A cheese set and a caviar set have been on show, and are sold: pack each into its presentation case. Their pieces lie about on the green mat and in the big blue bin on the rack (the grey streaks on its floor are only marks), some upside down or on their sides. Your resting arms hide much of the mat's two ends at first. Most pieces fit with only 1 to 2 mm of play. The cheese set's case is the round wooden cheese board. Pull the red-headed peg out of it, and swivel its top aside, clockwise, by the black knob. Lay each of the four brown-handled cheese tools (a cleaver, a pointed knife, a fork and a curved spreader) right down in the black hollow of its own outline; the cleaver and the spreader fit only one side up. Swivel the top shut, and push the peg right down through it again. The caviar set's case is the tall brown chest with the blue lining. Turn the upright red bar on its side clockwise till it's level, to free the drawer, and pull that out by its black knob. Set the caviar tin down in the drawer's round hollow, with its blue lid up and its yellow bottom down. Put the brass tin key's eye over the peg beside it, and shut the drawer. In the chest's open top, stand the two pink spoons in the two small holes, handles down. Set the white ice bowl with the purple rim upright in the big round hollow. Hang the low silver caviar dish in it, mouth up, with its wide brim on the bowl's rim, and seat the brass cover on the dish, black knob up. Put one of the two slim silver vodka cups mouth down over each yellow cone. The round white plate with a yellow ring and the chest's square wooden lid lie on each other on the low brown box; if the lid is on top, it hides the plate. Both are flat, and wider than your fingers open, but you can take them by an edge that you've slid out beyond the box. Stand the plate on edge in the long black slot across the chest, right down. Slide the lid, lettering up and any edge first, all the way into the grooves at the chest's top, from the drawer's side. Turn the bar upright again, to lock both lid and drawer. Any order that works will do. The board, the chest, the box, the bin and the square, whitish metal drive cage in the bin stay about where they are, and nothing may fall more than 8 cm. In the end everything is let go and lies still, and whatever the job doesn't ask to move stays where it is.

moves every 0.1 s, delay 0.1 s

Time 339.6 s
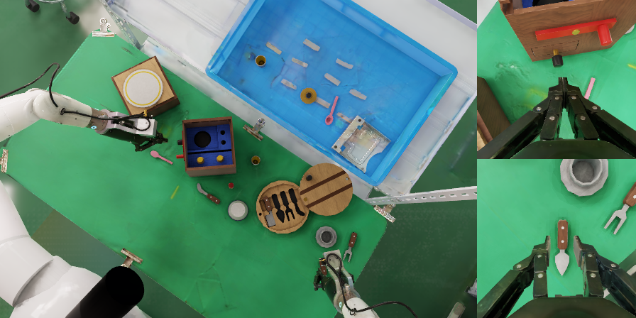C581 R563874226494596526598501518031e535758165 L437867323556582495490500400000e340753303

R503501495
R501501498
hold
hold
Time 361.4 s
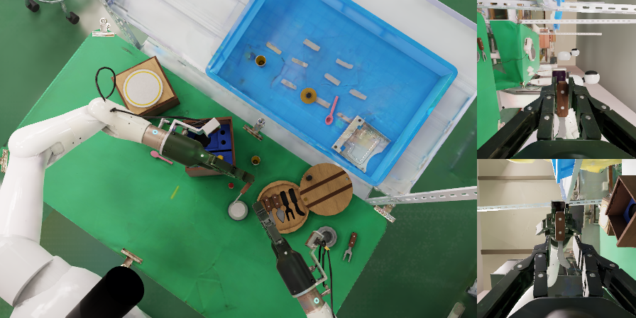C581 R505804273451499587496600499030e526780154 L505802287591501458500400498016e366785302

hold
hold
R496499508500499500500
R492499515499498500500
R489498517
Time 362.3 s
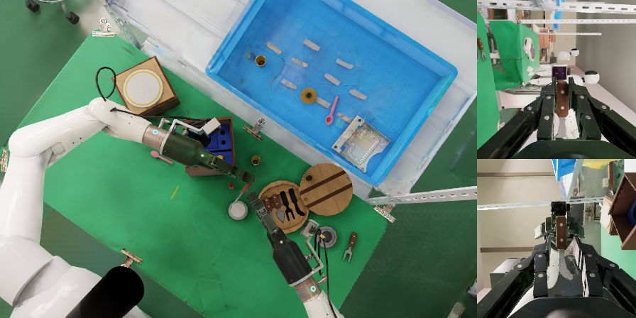C581 R502804279449499586496600499030e526781157 L505802287591501458500400498016e366785302

R494500507
R495500507
R495500507
R496501505
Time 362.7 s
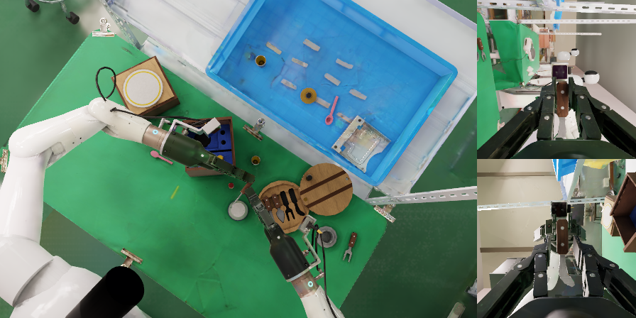C581 R500804282449499586496600499030e526781158 L505802287591501458500400498016e366785302

R497500502500499501475
R498501500500499501475
R498500500500499500484
R497500500500499500491
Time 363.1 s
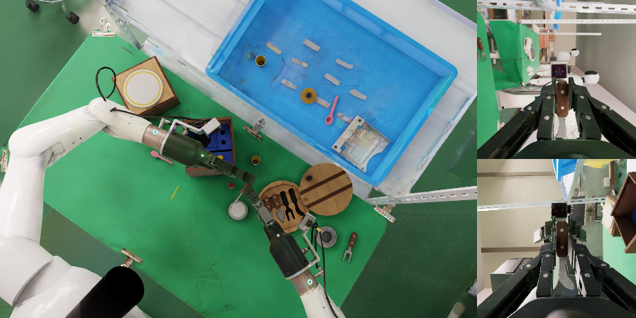C581 R500804283448499586496600499016e526782159 L505802287591501458500400498016e366785302

R497500500500500500491
R497500500500500500491
R498500499
R498500499
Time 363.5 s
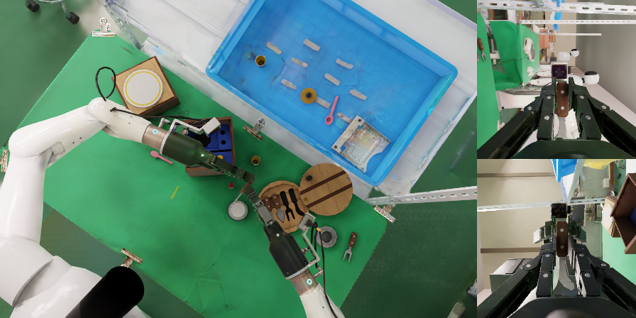C581 R500804283449499586496600498016e526781158 L505802287591501459500400498016e367785302

R497500499
R498500499
R498500499
R498500499
R498500499
R498500499
R498500499 L500500499500500500520
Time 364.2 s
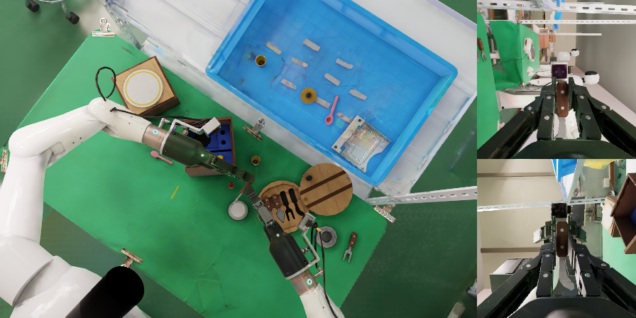C581 R500804283449499586496600499016e526782159 L505802287591501458500400498015e366785302

R498500499 L500500499500500500520
L499500499500500500516
R503500501
R503500501
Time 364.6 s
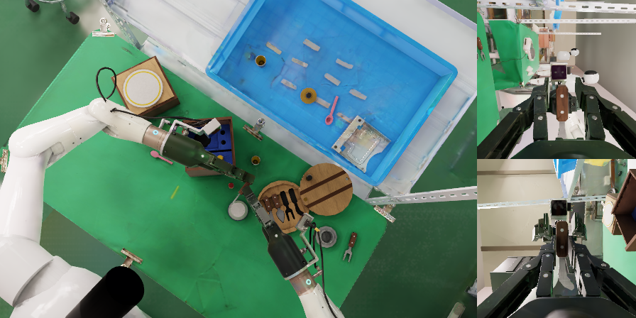C581 R499804283448499585496600499016e526782159 L505801286591501458500400498034e366785302

R502500501
R502500501
L493500504
L487500506
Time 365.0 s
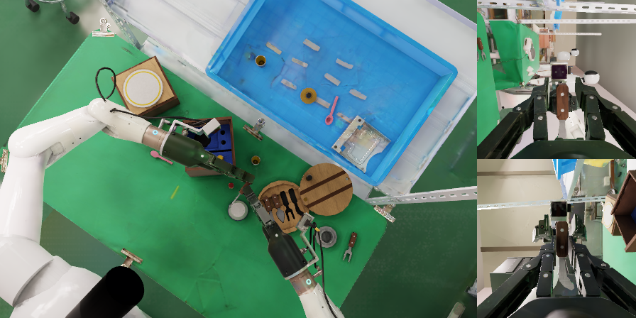C581 R499804283448499585496600499016e526782158 L505801286591501458500400498034e366785302

L485500508
L487500506
L489499505
L491500503
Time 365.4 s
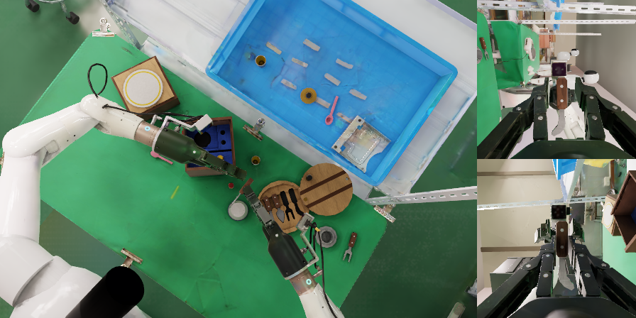C581 R499804283448499586496600499016e526782158 L500801289591501459500400498034e363784302

L492500503
L493500503
L493499503
L493499503
